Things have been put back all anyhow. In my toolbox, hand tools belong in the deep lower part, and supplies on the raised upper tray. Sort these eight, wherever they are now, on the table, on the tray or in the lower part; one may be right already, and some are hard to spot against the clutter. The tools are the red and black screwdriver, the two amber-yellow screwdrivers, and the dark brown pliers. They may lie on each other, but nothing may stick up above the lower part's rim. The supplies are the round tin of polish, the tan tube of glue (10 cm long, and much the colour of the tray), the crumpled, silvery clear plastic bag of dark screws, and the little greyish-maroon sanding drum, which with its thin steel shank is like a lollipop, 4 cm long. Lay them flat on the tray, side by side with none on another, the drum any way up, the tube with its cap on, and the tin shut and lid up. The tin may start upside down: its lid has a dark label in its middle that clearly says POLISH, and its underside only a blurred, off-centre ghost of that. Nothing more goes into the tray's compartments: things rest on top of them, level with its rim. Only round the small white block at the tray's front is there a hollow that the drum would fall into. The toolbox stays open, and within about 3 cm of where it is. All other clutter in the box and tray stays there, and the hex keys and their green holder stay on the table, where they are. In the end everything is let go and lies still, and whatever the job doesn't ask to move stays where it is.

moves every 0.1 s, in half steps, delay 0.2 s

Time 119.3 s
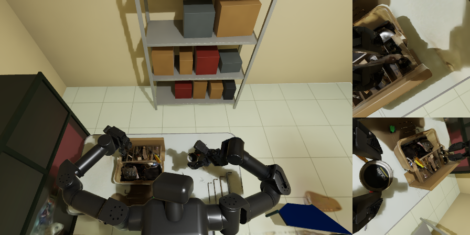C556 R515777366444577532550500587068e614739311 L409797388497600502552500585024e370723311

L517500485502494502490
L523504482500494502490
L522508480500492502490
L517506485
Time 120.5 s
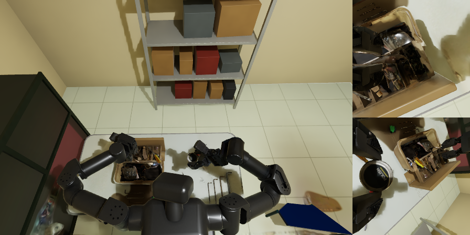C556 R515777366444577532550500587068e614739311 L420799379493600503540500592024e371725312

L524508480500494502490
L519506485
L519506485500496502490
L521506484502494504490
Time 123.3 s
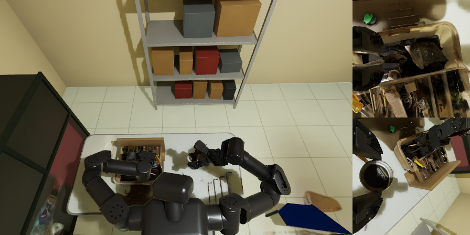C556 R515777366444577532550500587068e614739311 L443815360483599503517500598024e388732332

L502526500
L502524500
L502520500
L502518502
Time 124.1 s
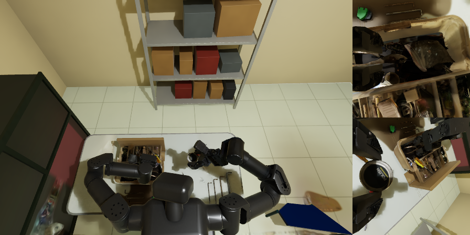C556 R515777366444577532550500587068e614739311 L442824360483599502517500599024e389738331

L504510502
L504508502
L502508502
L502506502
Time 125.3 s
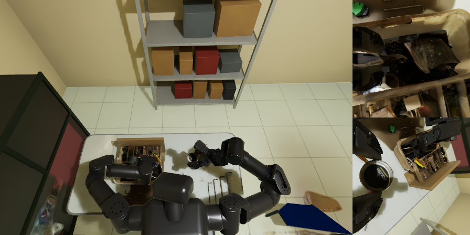C556 R515777366444577532550500587068e614739311 L442830360483599502517501599024e390742331

L502504502502500500514
L502500502502498500509
L502500500500500500507
hold
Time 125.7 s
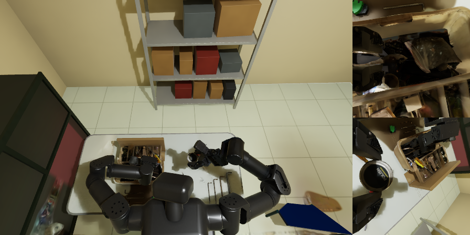C556 R515777366444577532550500587068e614739311 L442831360483599503517500599030e390743331

hold
hold
hold
hold
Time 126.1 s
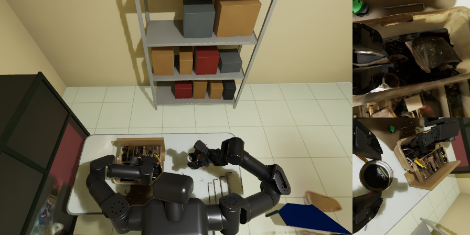C556 R515777366444577532550500587068e614739311 L443831360483599503517500599032e390741331

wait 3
L500478502
L500458502
L498436504
L496426502502502502500
L493432508502510504500
L489444509502516504500
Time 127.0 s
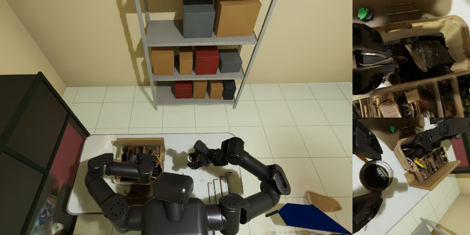C556 R515777366444577532550500587068e614739311 L443820360483598502518501598032e389736332

L479466508501524508500
L477480508501530510500
L473490508501534512500
L473494508501536512500
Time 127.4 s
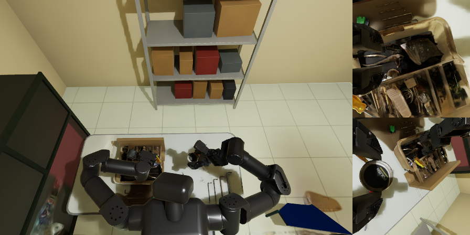C556 R515777366444577532550500587068e614739311 L440812361479598506534502594032e386726332

L471496508499536512505
L471496508501536512505e489450489
L481496507502520506500e498458498
L484494505499518508500
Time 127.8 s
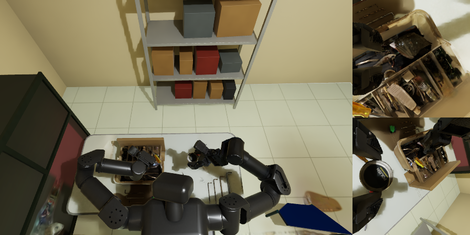C556 R515777366444577532550500587068e614739311 L435811363473596513557505582035e383720329

L483496509501526508500
L483498507501522508500
L482498505499520508500
L486498505499522508500e498466494
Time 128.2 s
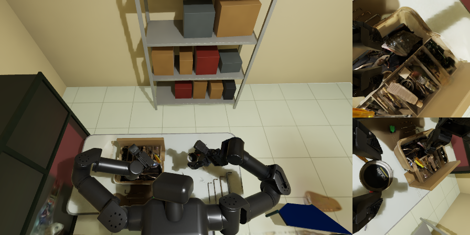C556 R515777366444577532550500587068e614739311 L432811364471594517568508573036e382713328

L481498507502520506500e500462494
L488496503502514504500
L490496501500514504500
L492498503500516504500
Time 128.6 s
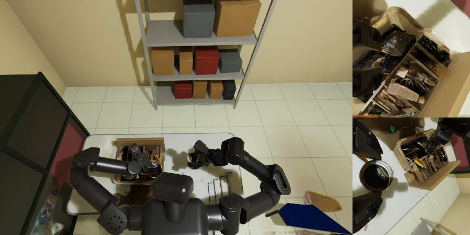C556 R515777366444577532550500587068e614739311 L429810365469593521577511563036e382708326

L488498505500516506500
L488498505502514506500e506472498
L490498505502512504500e508472501
L490498503500512504505
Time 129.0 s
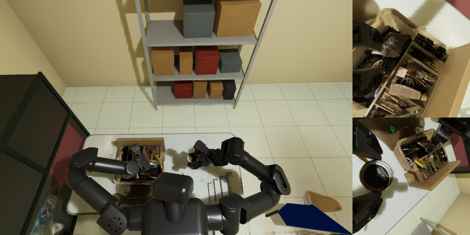C556 R515777366444577532550500587068e614739311 L427810365468592524583514554036e381705325

L490498503500514504505
L490498505502514504500
L490498503500514504500
L492498503500512504500e504482496
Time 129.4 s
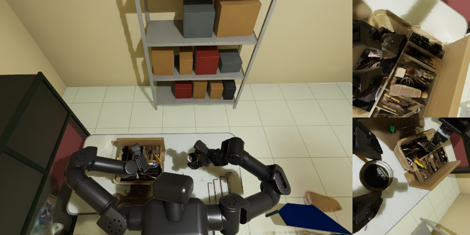C556 R515777366444577532550500587068e614739311 L426810366468591527587517546040e382701324

L492498505502512504500e504480498
L490498503500514504500
L490500501500514504500
L494498504502508502500
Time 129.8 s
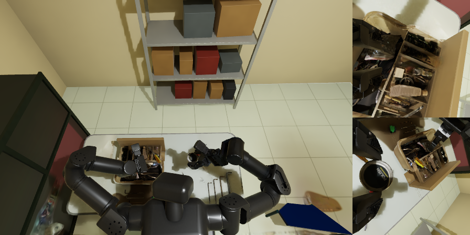C556 R515777366444577532550500587068e614739311 L424810366468590530591520537040e382699324

hold
hold
hold
hold
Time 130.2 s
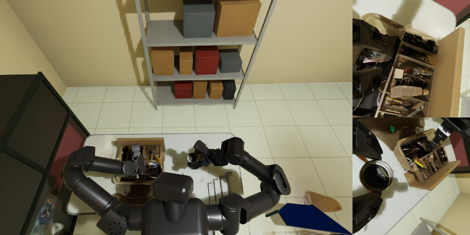C556 R515777366444577532550500587068e614739311 L423809367468589532592520534040e382698324

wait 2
L498512500504498502500
L496524500510498505500
L495530492510498507500
L493532489508498505500
L495532492508498505500
L493532491508498505500
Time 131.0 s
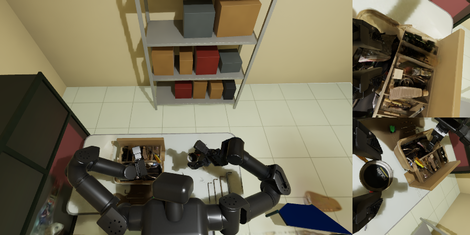C556 R515777366444577532550500587068e614739311 L423814368466586538591520537040e384702327

L493534491508500505500
L492524493504498504500
L494524494502498502500
L496522500
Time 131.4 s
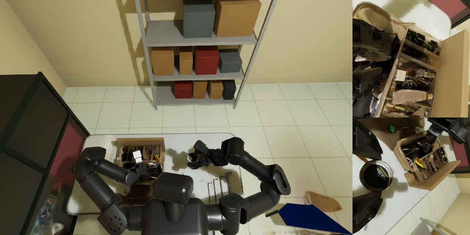C556 R515777366444577532550500587068e614739311 L421819366463583542590520539040e387707332

L492524495
L494522498502500502500
L496520500
L496516498
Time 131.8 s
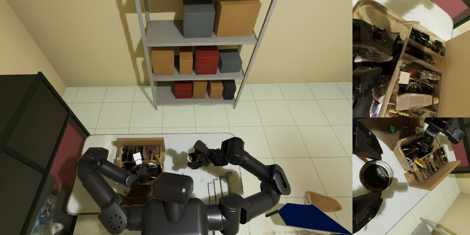C556 R515777366444577532550500587068e614739311 L421823366462582544590520540040e388711333

L496512502
L496512506
L496512506
L498512506
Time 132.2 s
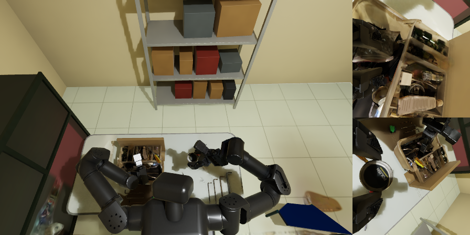C556 R515777366444577532550500587068e614739311 L420826367462581544590520540040e389713334

L498510506e494514496
L500508506e492514495
L498508504
L498508504
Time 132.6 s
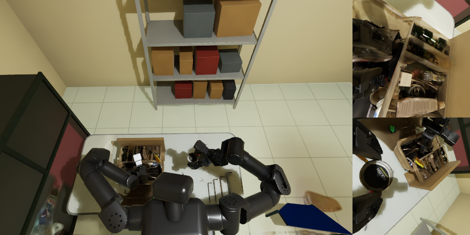C556 R515777366444577532550500587068e614739311 L419828368462581544590520540040e389715334

L498508506
L497508508
L497508508
L497506508
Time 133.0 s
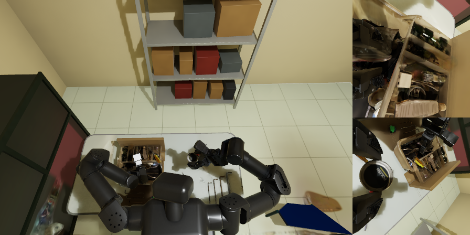C556 R515777366444577532550500587068e614739311 L419829369462581544590520540040e388716334

L500506506
L500504506
L500506506
L500504506500500500460e494508496
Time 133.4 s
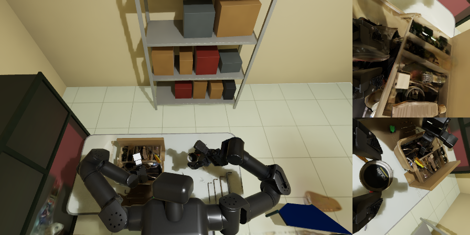C556 R515777366444577532550500587068e614739311 L418830370462581544589521540040e388717334

L500502502500500500460e494508496
L500500500500500500468
L500500500500500500485
L500500500500500500486
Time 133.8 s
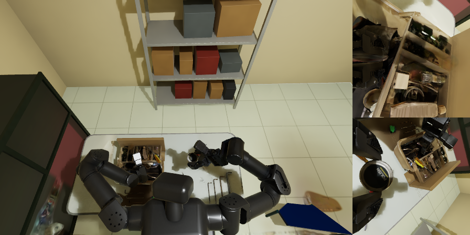C556 R515777366444577532550500587068e614739311 L418831370462581544590521540015e388717333

L500502500500500500486
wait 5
L502490500
L506476500
L508460503
L510452507500500500490
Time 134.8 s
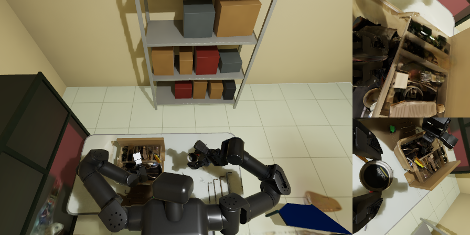C556 R515777366444577532550500587068e614739311 L418829370462581544590521539010e387715333

L511444511502498500491
L513440511502498500492
L515432511
L515424511
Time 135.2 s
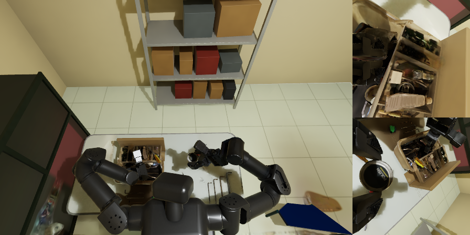C556 R515777366444577532550500587068e614739311 L420819371461581543589521540009e386709330

L519408515504502498492
L523398518
L523390520504504498492e501420466
L523390520e507418462
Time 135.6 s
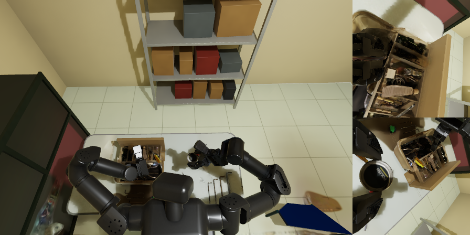C556 R515777366444577532550500587068e614739311 L423803372462582543590521539009e384699325

L516406531504504500492
L511430537
L501464536
L497488536502502500492e518476501
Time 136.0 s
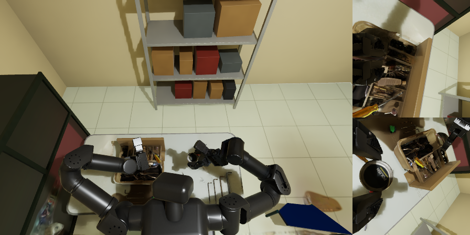C556 R515777366444577532550500587068e614739311 L426786376463582544591521537009e384687320

L494502532e519478507
L492498525
L492504523
L492510525502502500492
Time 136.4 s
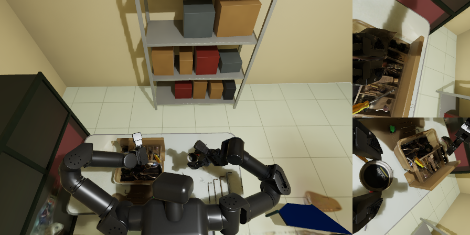C556 R515777366444577532550500587068e614739311 L426785382464582545591521536009e386684320

L492512527
L490514525
L494510522
L495510520
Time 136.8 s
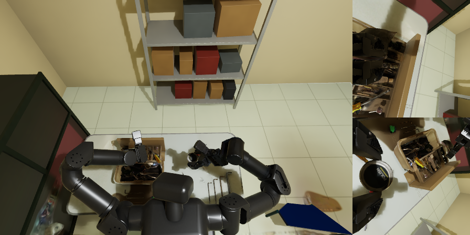C556 R515777366444577532550500587068e614739311 L424787387464581546591520535009e387685321

L494512524500502500492
L492512527
L490512527
L495510520
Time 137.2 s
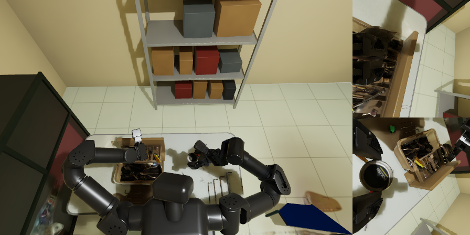C556 R515777366444577532550500587068e614739311 L423789391465581546592520534009e388686323

L495514518500502502492
L495518518
L493518518
L493516516
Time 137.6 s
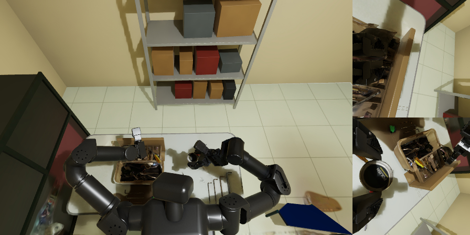C556 R515777366444577532550500587068e614739311 L422792395465581546592520534008e389687325

L495512512
L495514508
L496516504
L496514504500502500492
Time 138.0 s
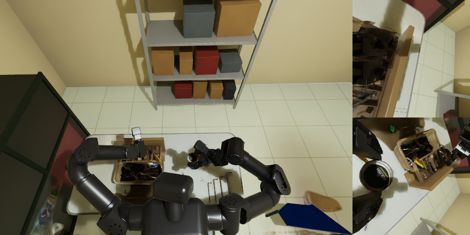C556 R515777366444577532550500587068e614739311 L421795397465581546592521533008e390689327

L496512506
L496512506
L496512504
L498510504
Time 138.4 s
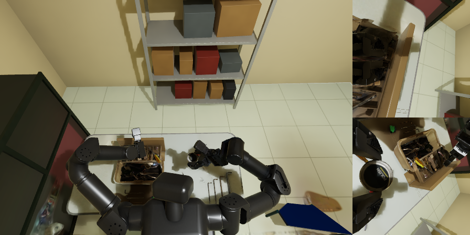C556 R515777366444577532550500587068e614739311 L420798397466582546592521532008e390690327

L498508504
L498506504
L498506504
L498506504
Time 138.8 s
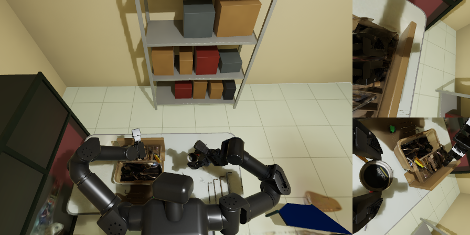C556 R515777366444577532550500587068e614739311 L420800397466582546592521532008e390691328

L498508502
L498508502
L498508502
L498508504
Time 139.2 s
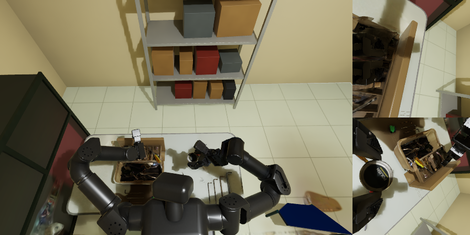C556 R515777366444577532550500587068e614739311 L419802397466582546592521532008e390692329

L498508504
L498506504
L498506500500500500528
L498506500500500500528
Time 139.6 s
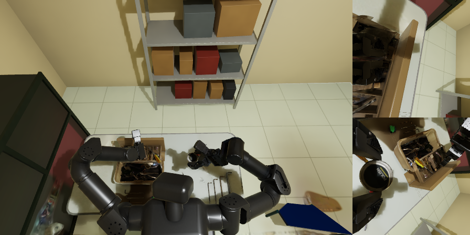C556 R515777366444577532550500587068e614739311 L419803397465581547592521533008e390693329

L498504500500500500524
L500500500500500500511
hold
hold
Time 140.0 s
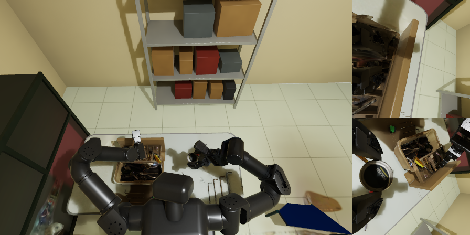C556 R515777366444577532550500587068e614739311 L419804397466581547592521532034e390693329

hold
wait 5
L506480502
L510462503500498498500
L524452502498496494500
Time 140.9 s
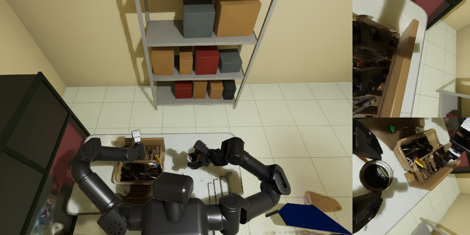C556 R515777366444577532550500587068e614739311 L419803397465582546592521533036e390692329

L532454496495492490500
L536468495495492490500
L533482494497494490500
L529492492495494492500
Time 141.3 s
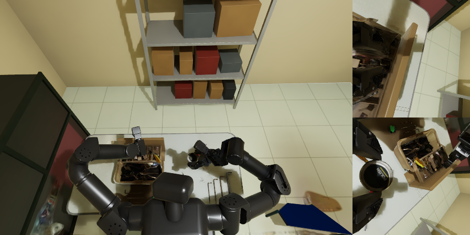C556 R515777366444577532550500587068e614739311 L424795396467585542591517537036e390689327

L529496490495494492500
L529498490495494492500e490526505
L529502490494494494500e486532505
L531506490495494492500
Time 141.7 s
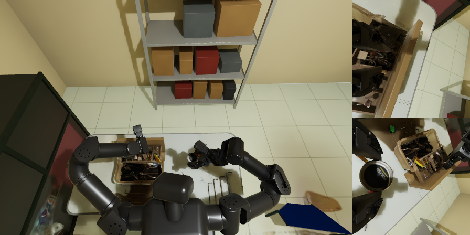C556 R515777366444577532550500587068e614739311 L429793394470588537590514540036e390690328

L533504488497494492500
L521502494498496494500
L523502490496498494505e490528503
L527504488495496492505e488534505
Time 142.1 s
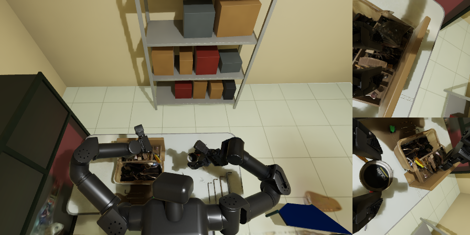C556 R515777366444577532550500587068e614739311 L434794392473590534589510544036e389694329

L531506488495494492500
L529504490495494492500
L523502494496496494500
L523500494496496494500e494528506
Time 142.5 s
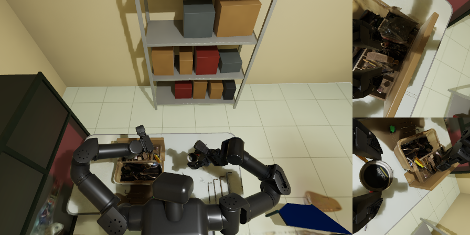C556 R515777366444577532550500587068e614739311 L440795389477593529588508547040e388698330

L527502490496494494500e494534506
L529504490497494492500
L527504490497494492500
L523502490496496494500
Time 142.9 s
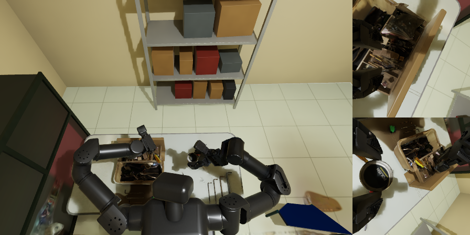C556 R515777366444577532550500587068e614739311 L444795388479594526586505550040e388701331

L514502495
L514502495498498496500e496526504
L517502493496496496500e494530504
L519504493496496494500
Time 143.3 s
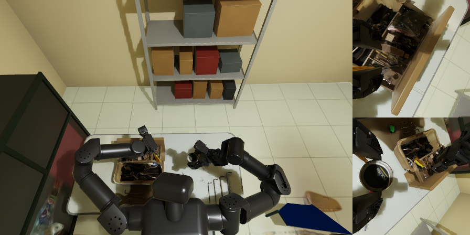C556 R515777366444577532550500587068e614739311 L447795386481595523585504552040e389703332

L516502495
L514502497498498496500
L514502495
L512500497498498496500e498522502
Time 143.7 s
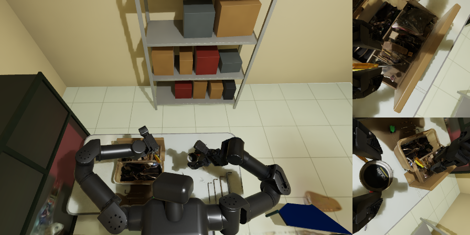C556 R515777366444577532550500587068e614739311 L450796385484596521584503554040e388707333

L512500497e496524502
L510502497498496496500
L510502497498496496505
L510502497498498498505
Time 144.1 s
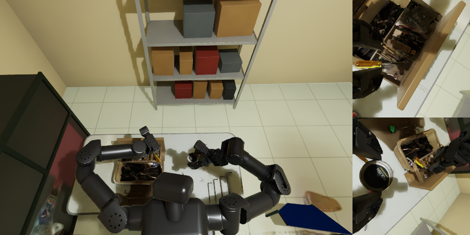C556 R515777366444577532550500587068e614739311 L452796384485597520583501555040e389709333

L510502497498498498500
L510500497e500516502
L510500497498498496500e498520500
L512502497
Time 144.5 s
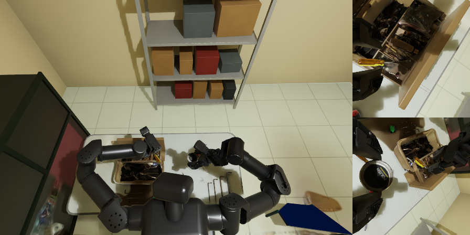C556 R515777366444577532550500587068e614739311 L454796384486597518583501556044e389710334

L510502497498498496500
L508500499
L504500500
hold
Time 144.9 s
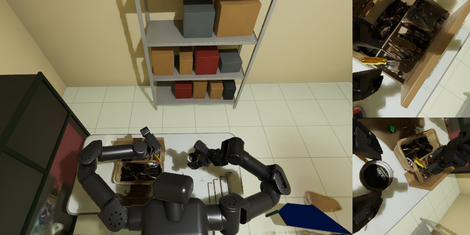C556 R515777366444577532550500587068e614739311 L455796383488598517582500557044e389712334

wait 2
L506510498
L508518497
L506524494
L504524494
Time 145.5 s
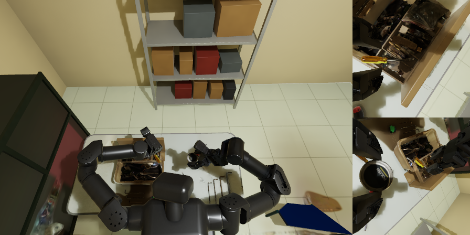C556 R515777366444577532550500587068e614739311 L457798383489598517582499558044e389713334

L504522494
L504520496e504522504
L502518496e502522502
L502516496
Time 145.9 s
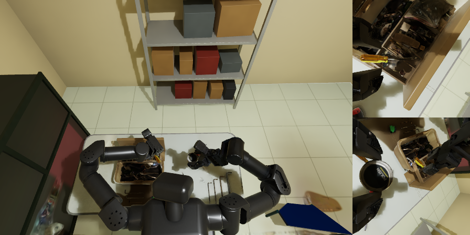C556 R515777366444577532550500587068e614739311 L457802382489598517582499557044e390715335

L500514500
L500512500
L500512498
L500512498
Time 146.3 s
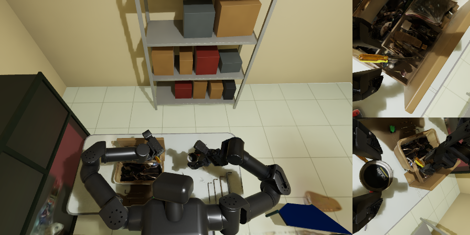C556 R515777366444577532550500587068e614739311 L458804382489598517582499557044e391718336

L500512500
L500512500
L500512498
L500510498
